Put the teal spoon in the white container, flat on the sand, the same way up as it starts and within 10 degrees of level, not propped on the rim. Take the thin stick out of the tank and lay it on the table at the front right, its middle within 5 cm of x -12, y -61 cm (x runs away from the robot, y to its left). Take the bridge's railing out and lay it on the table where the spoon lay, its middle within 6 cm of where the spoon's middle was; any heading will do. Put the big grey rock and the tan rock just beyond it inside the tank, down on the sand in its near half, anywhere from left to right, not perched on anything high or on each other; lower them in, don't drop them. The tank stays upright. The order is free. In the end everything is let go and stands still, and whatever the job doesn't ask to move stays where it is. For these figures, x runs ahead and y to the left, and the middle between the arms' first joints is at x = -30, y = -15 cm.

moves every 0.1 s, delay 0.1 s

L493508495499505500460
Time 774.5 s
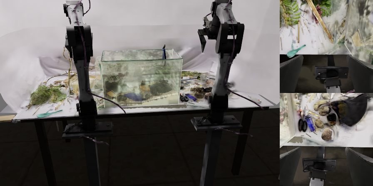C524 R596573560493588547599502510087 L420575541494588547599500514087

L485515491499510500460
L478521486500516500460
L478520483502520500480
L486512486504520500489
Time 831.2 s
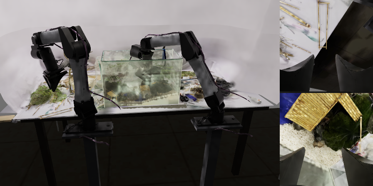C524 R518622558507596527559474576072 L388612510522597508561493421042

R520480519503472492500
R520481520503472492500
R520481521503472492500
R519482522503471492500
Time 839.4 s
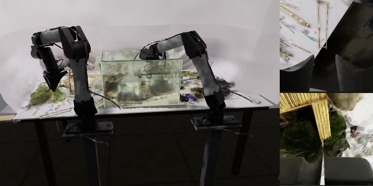C524 R530630576507594534503466594001 L388612510522597509561493421042

R500505498
R500505498
R500505498
R500505498
R500504498
R500504499
R500504499
R500504499
R500504499
R500504499
R498496492
R496488486
R490473488500502503499
R481458491503504509499
R473441489506509517499
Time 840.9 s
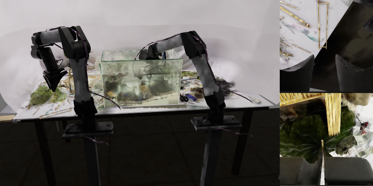C524 R531629572510595530502470595001 L388612510522597509561493421042

R472429482508513522499
R478420474508517525499
R483428482509513522499
R486422483510515524499
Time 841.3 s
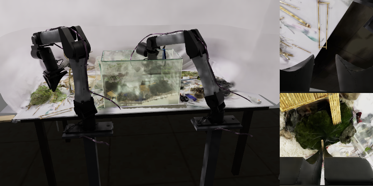C524 R526618566503595530515470594001 L388612510522597509561493421042

R495419482509516524499
R499410479509518526499
R498423486510513523499
R503421486511514524499
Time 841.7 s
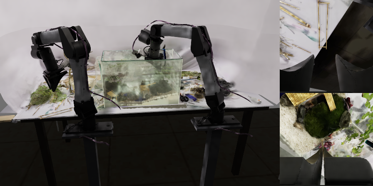C524 R525601561494594534534470589001 L388612510522597509561493421042

R509421482509515524499
R516415480509517526499
R512428485510513523499
R517428484510514523499
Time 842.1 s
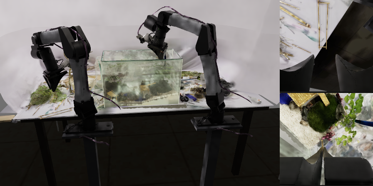C524 R527584557484590540550473582001 L388612510522597509561493421042

R527431483508516522499
R535429483508519524499
R544435485508521524499
R547445486506521522499
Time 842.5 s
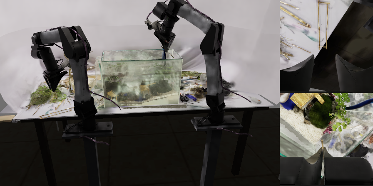C524 R534570554477586546566478572001 L388612510522597509561493421042

R540459487504517517499
R538475490501517514499
R540487491498517512499
R537491490498515510499
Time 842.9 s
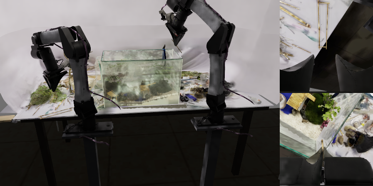C524 R547563553477583550581488558001 L388612510522597509561493421042

R536497489497515509499
R536503489496515508499
R533502490497514507499
R531503491497514506499
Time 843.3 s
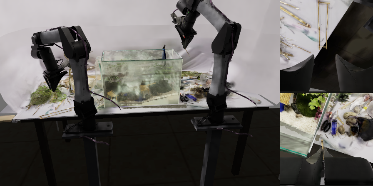C524 R559567553483587546590495543001 L388612510522597509561493421042

R531506491496514506499
R529505491497513506499
R529507491497513505499
R529509491497513505499
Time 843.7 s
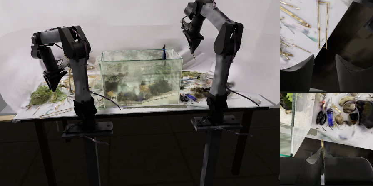C524 R570574552489592538596500528001 L388612510522597509561493421042

R527507492498513505499
R527509492498513504499
R528511492497513504499
R527510491498512503499
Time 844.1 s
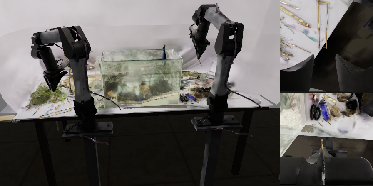C524 R580583552492595529599505512001 L388612510522597509561493421042

R527511492498512503499
R527513492498512503499
R526512493498511502499
R527513493497511501499
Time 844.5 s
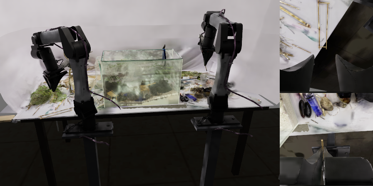C524 R590591550494598520600507495001 L388612510522597509561493421042

R527516494497511501499
R528518495496510501499
R528521495495510501499
R528522495495510501499
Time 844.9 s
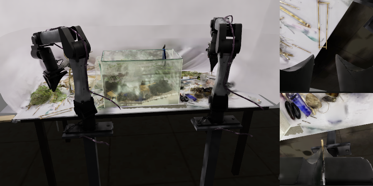C524 R600600548495599512597508479001 L388612510522597509561493421042

R528523494494510501499
R528523494494510501499
R529524494494510500499
R529524494495510500499
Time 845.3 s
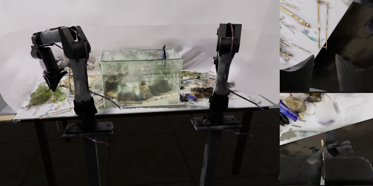C524 R609610546493600502593507464001 L388612510522597509561493421042

R521514495497507499499
R520515495497506499499
R523519495497507498499
R528526493495509498499
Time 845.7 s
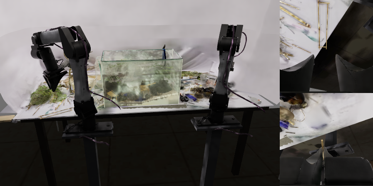C524 R616619545490599496589507454001 L388612510522597509561493421042

R522517493496506498499
R520518494496506498499
R522520495497506497499
R523525493496507497499
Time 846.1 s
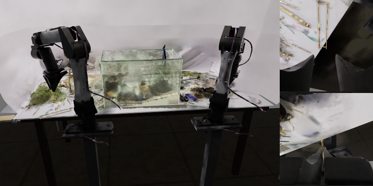C524 R622628543488599491584505446001 L388612510522597509561493421042

R517515493497505497499
R512511496499503497499
R510510500500502496499
R509512499500502497499
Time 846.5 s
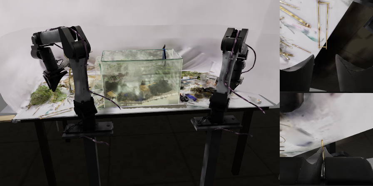C524 R627636542486598487581504441001 L388612510522597509561493421042

R508511498499502497499
R508506498500502497499
R507503500501501496499
R506502500501501496499
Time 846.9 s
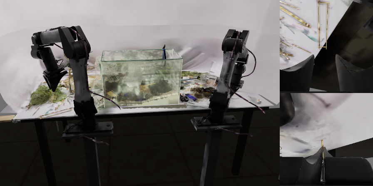C524 R627642541486598486580503440001 L388612510522597509561493421042

R506503501501500496499
R505503500501500497499
R505503500501500497499
R505501501501500497499
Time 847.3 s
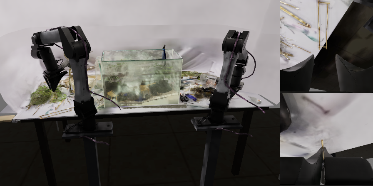C524 R627645541486598486580503440001 L388612510522597509561493421042

R506498501501500497499
R506496501501500497499
R506495502501500496499
R506495502502500496499
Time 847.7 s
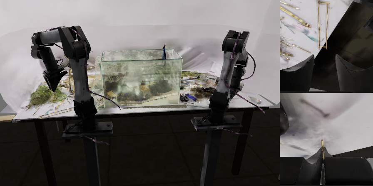C524 R627646541486598486580503440001 L388612510522597509561493421042

R506495502502500496499
R506494501501500497499
R506494501501500496499
R506494502502500496499
R506494502502500496499
R506494501501500497499
R505494501501500496499
R506494502502500496499
R506494501502500496499
R506494501501500496499
R505494501501500496499
R506494501502500496499
R506494501502500496499
R506494501501500496499
R505494501501500497499
R506494501502500496499
R506494502502500496499
R505494501501500497499
R506494501501500496499
R506494502502500496499
R506494502502500496499
R506494501501500496540
R505493501501500497540
R507486501501500496540
R507479501502500496522
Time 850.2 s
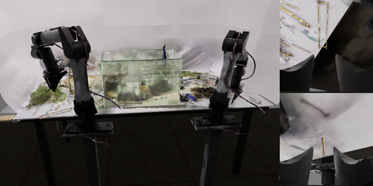C524 R627646541485598486580503440042 L388612510522597509561493421042

R503469505503503494516
R501460512505506492505
R494457521508513488500
R487458528510518484500
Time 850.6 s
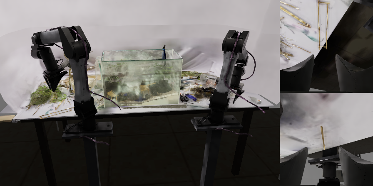C524 R625641538483597482578502437061 L388612510522597509561493421042

R480463528509523484500
R477466526508526484500
R476470524508528484500
R475472523508528485500
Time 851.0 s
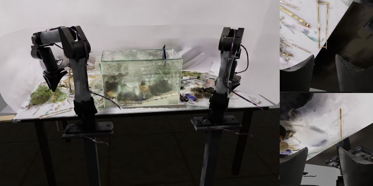C524 R617634545491599487565496424061 L388612510522597509561493421042

R475474520509529485500
R475477518508529486500
R475478516508530486500
R475480514508530486500
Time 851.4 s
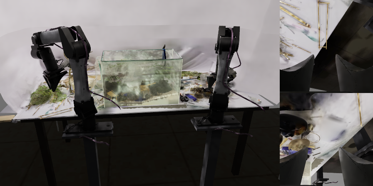C524 R607630551500600492545493411061 L388612510522597509561493421042

R475482513509530486500
R476483513510530486500
R478486512510529487500
R483488511510527488500
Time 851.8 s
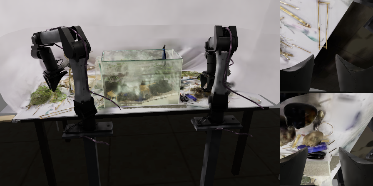C524 R596629554509599493522492403061 L388612510522597509561493421042

R488489509509523489500
R495492507509517491500
R500495505508512493500
R503497503506508494500
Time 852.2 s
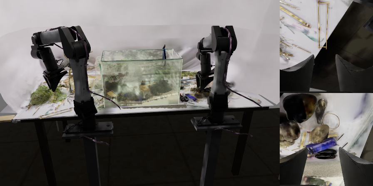C524 R590630556515599493502493400061 L388612510522597509561493421042

R503496506507506495500
R502496506507504495500
R502497505506503495500
R501497504506502496500
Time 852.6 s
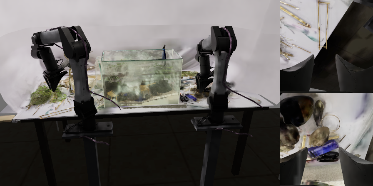C524 R590632556517598494496494400061 L388612510522597509561493421042

R502495505505502496500
R503493504505501496500
R503492505505501496500
R504492504505500496500
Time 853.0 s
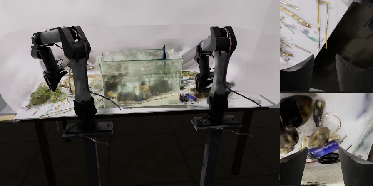C524 R589634556517598494495495400061 L388612510522597509561493421042

R504491504505500496500
R504491504504500496500
R503490505505500497500
R503490505505500497500
R503490505505500497500
R503490505505500497500
R503490505505500497500
R503490505505500497500
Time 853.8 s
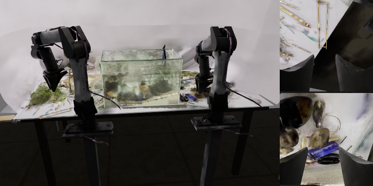C524 R590634556518598494495495400061 L388612510522597509561493421042

R502491505504500498500
R502493504503500498500
R501494504
R500494503
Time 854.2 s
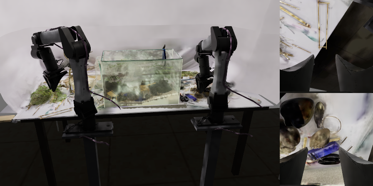C524 R590633556520598496495497400061 L388612510522597509561493421042

R500494504
R500494504
R500494503
R500494503
R500494503
R501494503
R501494504
R500494503
R500494503
R500494503
R499496505
R497499506
R496500507
R497503507
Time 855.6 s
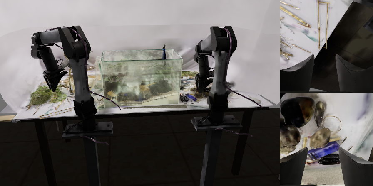C524 R590633556520598496495497400061 L388612510522597509561493421042

R498506507
R498507505
R499510502
R500513500
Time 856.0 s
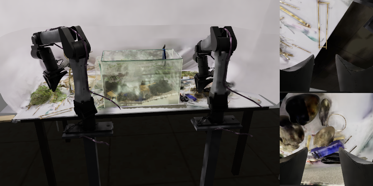C524 R589633558520598500495501400061 L388612510522597509561493421042

R500515498
R501517495496500500500
R501518494496500500500
R501517494496500500500
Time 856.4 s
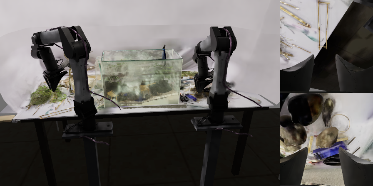C524 R589635559520598501495503400061 L388612510522597509561493421042

R501518494496500500500
R501518495496500500500
R501518494496501500500
R501518494496501500500
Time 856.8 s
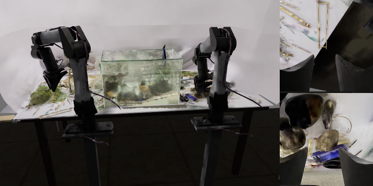C524 R589638560520598502495503400061 L388612510522597509561493421042

R501518494496500500500
R501517494496500500500
R501514493495500500500
R501512493496500500500
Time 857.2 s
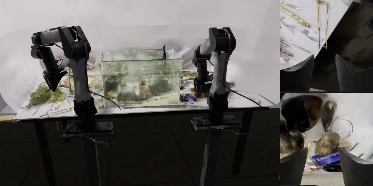C524 R589640559520598502495503400061 L388612510522597509561493421042

R501510494496500500500
R501510494496500500500
R501509495496500500500
R501509495496500500500
R501509495496500500500
R501509495496500500500
R501509495496500500500
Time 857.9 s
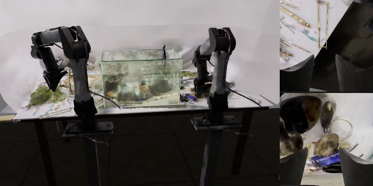C524 R589641559520598501495502400061 L388612510522597509561493421042

R501507496
R500504497
R500502497
R500502498
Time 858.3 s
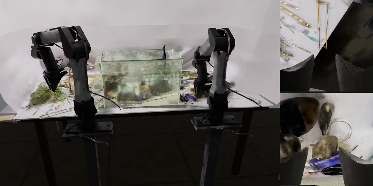C524 R589643558520598499495500400061 L388612510522597509561493421042

R500502498
R500501498
R500501498
R500501498
R500501498
R500501498
R500502498
R500502498
R500501498
hold
R500501499500500500460
R500501499500500500460
R500500499500500500460
R500500500500500500460
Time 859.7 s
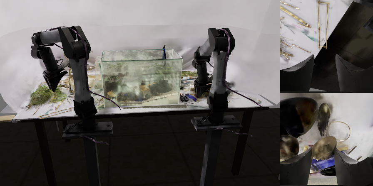C524 R589643558520598498495499400040 L388612510522597509561493421042

R500500500500500500460
R500500500500500500460
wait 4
R500490500
R500480500
R500463504502496501490
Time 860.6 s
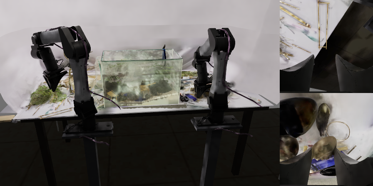C524 R589643556521598495495496400040 L388612510522597509561493421042

R498447516508492502490
R497435521513484503490
R496429520514478504490
R494431517514474504490
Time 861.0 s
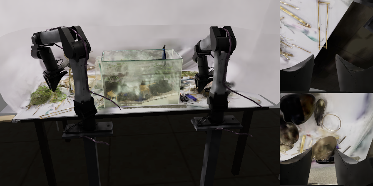C524 R589631556520598496503496400040 L388612510522597509561493421042

R493435514513472504490
R491438511512471504490
R490439509512471504490
R488440508513471504490
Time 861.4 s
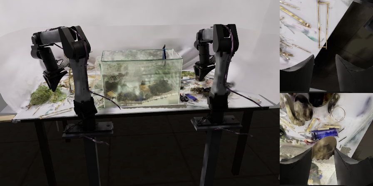C524 R587614559517598508527504404040 L388612510522597509561493421042

R485440505514470503490
R481440503515470503490
R479440502515470504490
R477440500515471504490
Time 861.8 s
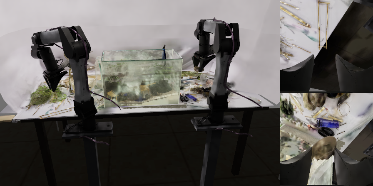C524 R584599560510598519551511415040 L388612510522597509561493421042

R474441498515471504490
R469442496515471504490
R466443494516471504490
R461446493515471504490
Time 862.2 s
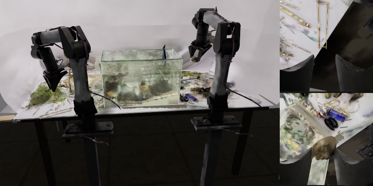C524 R576584560501595531572521434040 L388612510522597509561493421042

R457450492514472504490
R454462493512475504490
R454473494509477503490
R457480493507480502490
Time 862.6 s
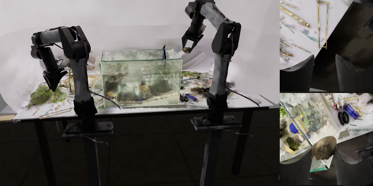C524 R562571558489591541586529459040 L388612510522597509561493421042

R458490494505483501490
R458498493503484500490
R459504495502485499490
R471500500503490500490
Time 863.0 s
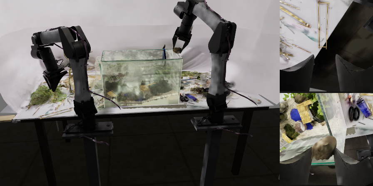C524 R548572554482591538593528476040 L388612510522597509561493421042

R475505501502492500490
R474510501501492499490
R469518499499490498490
R476517498498493497490
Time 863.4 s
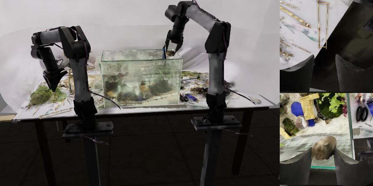C524 R538576554480592535595526485040 L388612510522597509561493421042

R478521498497493497490
R477523498497493497490
R473528497496493496490
R479522497497494497490
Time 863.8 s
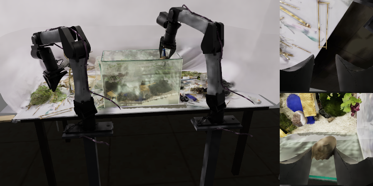C524 R530585553482594528597521491040 L388612510522597509561493421042

R479523496497495497490
R478523496497495498490
R474529495495494497490
R480524496496496497490
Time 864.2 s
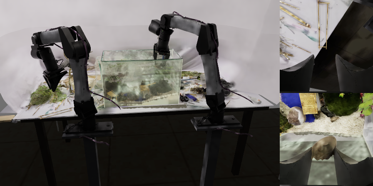C524 R524594552485596523599516496040 L388612510522597509561493421042

R480525495495496498490
R478525494496496499490
R474530492495495498490
R480524491495497498490
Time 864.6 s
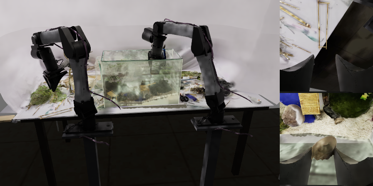C524 R518604551490598517599510501040 L388612510522597509561493421042

R480526491494497499490
R479526492495497500490
R476533490494497499490
R481526490494497499490
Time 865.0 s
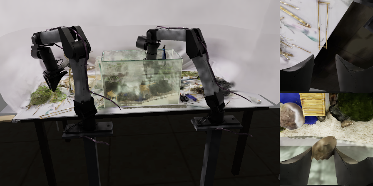C524 R512614549493599512600506504040 L388612510522597509561493421042

R482528489494498499490
R482528490495498500490
R481531489495498500490
R486523489495498500490
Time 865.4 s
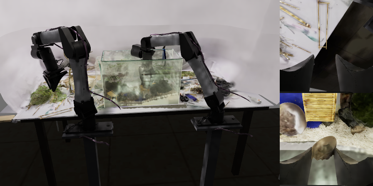C524 R507625547496600507600503507040 L388612510522597509561493421042

R490519491496499501490
R491516494497500502490
R492516494
R493516493
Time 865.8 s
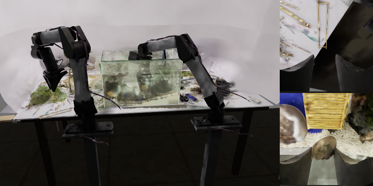C524 R505632545498600504600502508040 L388612510522597509561493421042

R493513493
R493510494
R494509495
R495509496
